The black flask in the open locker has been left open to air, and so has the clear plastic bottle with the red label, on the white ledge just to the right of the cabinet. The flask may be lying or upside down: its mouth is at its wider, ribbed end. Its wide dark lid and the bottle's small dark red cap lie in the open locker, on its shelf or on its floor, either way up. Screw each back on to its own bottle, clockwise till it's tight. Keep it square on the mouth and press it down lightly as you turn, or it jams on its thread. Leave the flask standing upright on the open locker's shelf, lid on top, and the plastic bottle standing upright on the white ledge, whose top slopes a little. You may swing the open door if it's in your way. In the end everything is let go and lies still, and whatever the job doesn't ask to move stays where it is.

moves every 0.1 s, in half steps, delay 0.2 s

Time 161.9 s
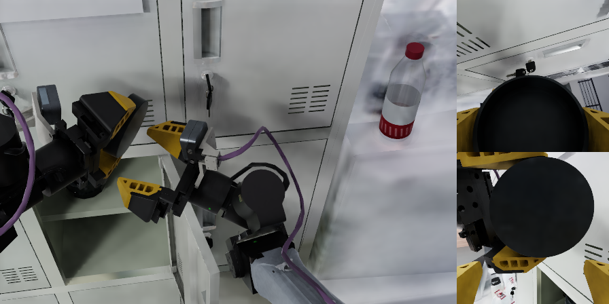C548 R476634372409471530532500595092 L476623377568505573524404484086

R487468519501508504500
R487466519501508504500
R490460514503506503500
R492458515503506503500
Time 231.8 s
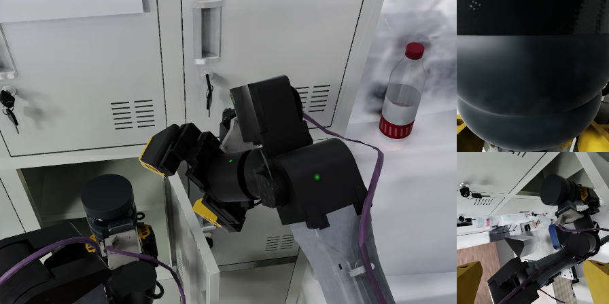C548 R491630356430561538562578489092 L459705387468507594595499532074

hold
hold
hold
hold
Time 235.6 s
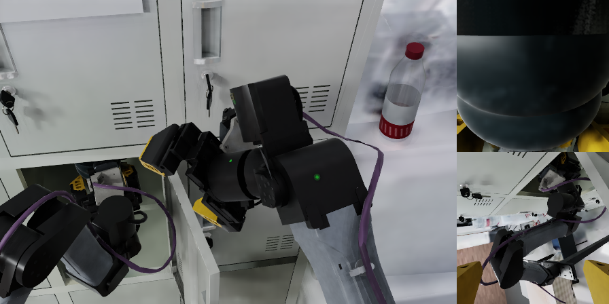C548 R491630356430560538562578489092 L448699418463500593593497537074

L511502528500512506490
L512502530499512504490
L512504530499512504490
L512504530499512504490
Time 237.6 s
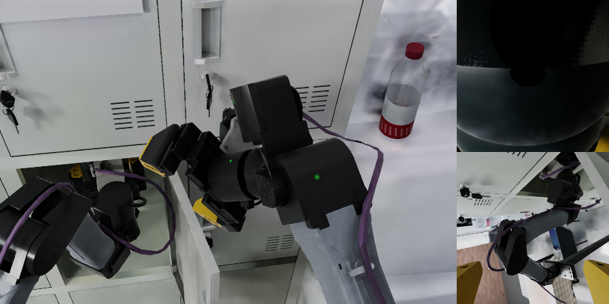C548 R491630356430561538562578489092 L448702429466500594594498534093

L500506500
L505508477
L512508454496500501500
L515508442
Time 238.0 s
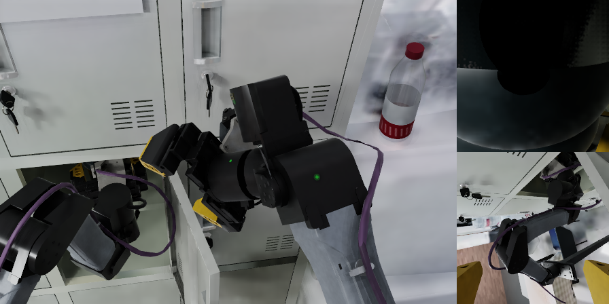C548 R491630356430561538562578489092 L449702429468498595595498532093

L513506439494498502500
L513492445
L506482448499492498500
L503476444499490496500
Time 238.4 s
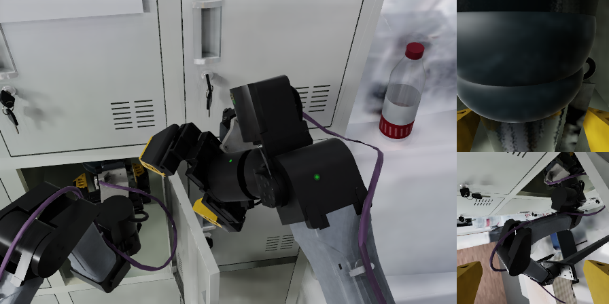C548 R491630356430561538562578489092 L451705423471500596596500529093

L503470440499490496500
L503470438498490494500
L503474438498490494500
L500480437496490493500
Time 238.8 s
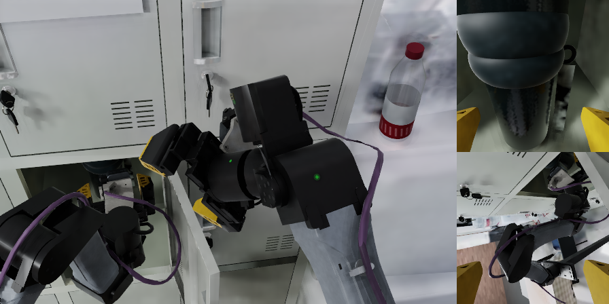C548 R491630356430561538562578489092 L454705417471502596596502528093

L500484435494490494500
L500486435493490492500
L500490435492490494500
L503490421487490494500
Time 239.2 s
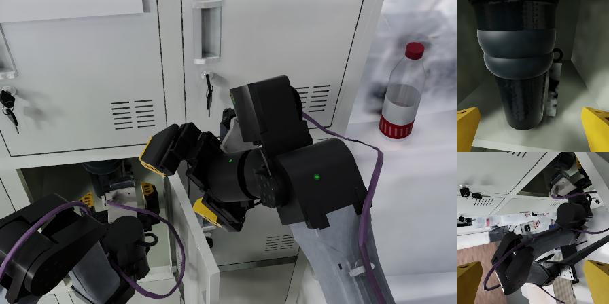C548 R491630356430561538562578489092 L457703410472503596596501528093

L504488410484488495500
L500488422486488496500
L494486430487488498500
L483496436484486501500
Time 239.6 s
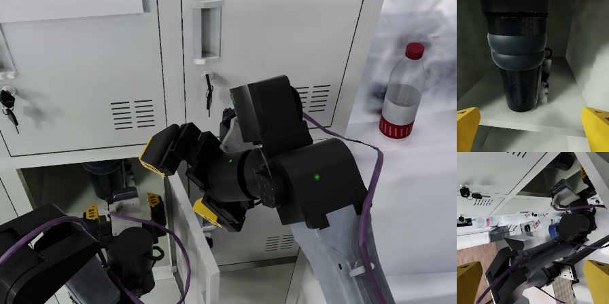C548 R491630356430561538562578489092 L462699400473506596596498527093

L481500437482486504500
L484498444484488503500
L481502447487488504500
L475508451485488507500
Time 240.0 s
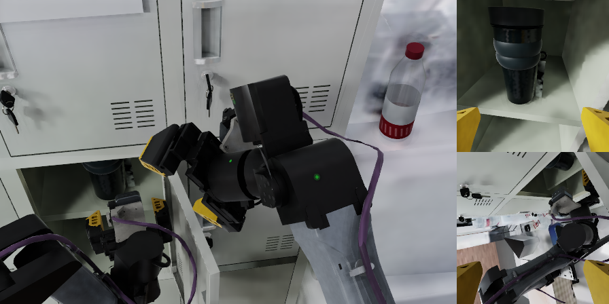C548 R491630356430561538562578489092 L465695394473510596596495527093

L474508454488488508500
L475504456490488508500
L474502458490488508500
L474500458492488507500
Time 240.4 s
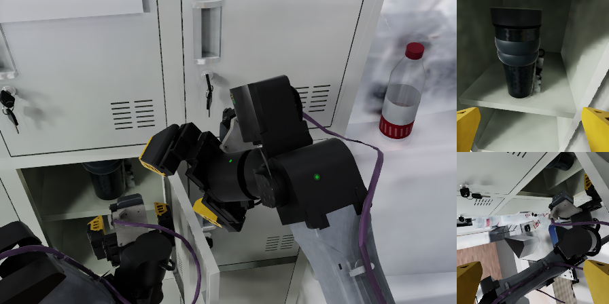C548 R491630356430561538562578489092 L466694390473514595596496528093

L474498458492488507500
L473500463494488506500
L473502469496490506500
L470502474496490508500
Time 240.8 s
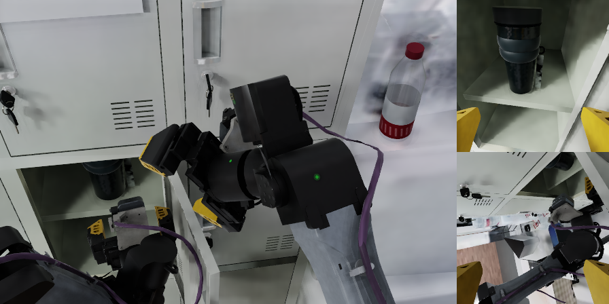C548 R491630356430561538562578489092 L467694388473517595596497528093

L471500476498490507500
L471500476498490507500
L471500476498490507500
L476500478498490507500
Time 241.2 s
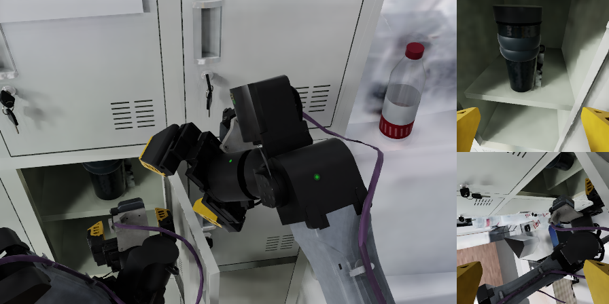C548 R491630356430561538562578489092 L466694387473517595596497528093

L483502487497492505500
L489506493497496505500
L494506496
L497504499
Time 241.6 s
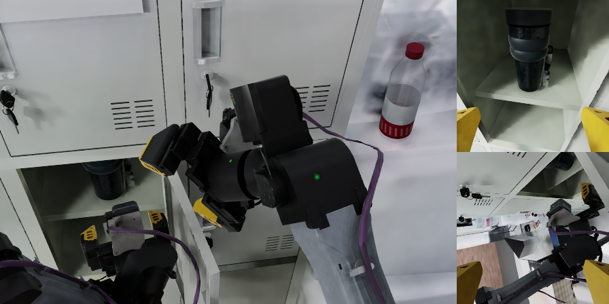C548 R491630356430561538562578489092 L464693385469517593595499532093

hold
hold
hold
hold
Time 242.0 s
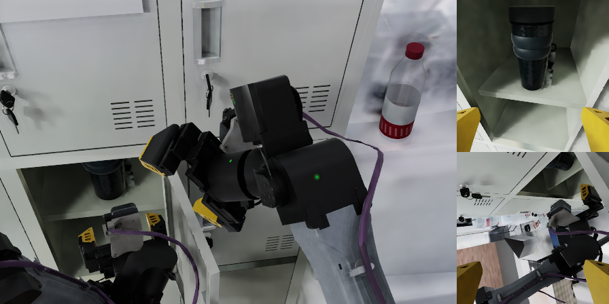C548 R491630356430561538562578489092 L463694384468517593594500533093

hold
hold
hold
hold
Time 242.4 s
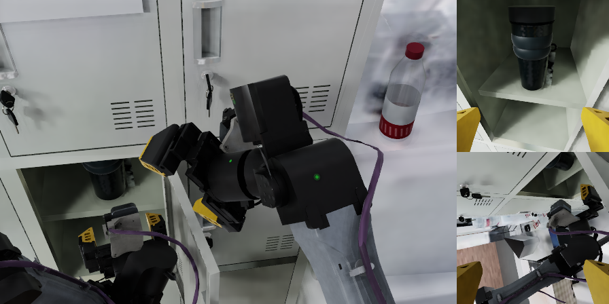C548 R491630356430561538562578489092 L463694384468517593594500533093

hold
hold
hold
hold
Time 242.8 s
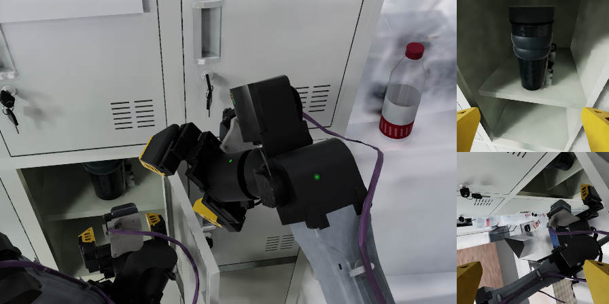C548 R491630356430561538562578489092 L463694384468517593594500533093

hold
hold
hold
hold
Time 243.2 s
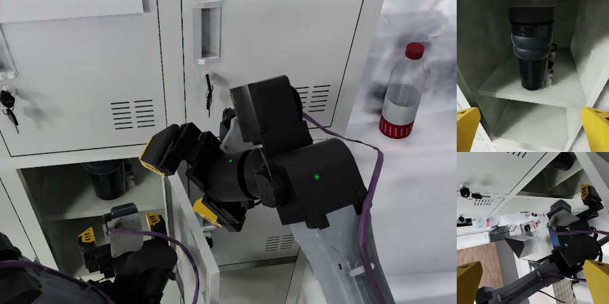C548 R491630356430561538562578489092 L463694384468517593594500533093

done
